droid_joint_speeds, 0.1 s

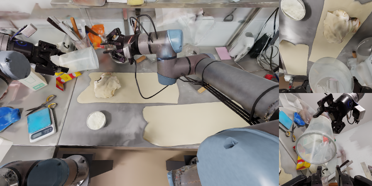R joints 102 -79 112 -177 -31 84, 491 144 383, 24 92 -32, 47 17 86, 30. L joints 94 -105 115 -113 -137 72, 417 297 369, 21 -72 -66, 96 29 -1, 78. Camera 63 -15 781, 46 1 -89, 1 -100 -1

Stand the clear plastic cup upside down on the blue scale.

[-0.01, -0.01, 0.00, 0.02, 0.01, -0.01, 0.65, 0.00, -0.01, -0.02, 0.03, 0.00, 0.00, 0.57]
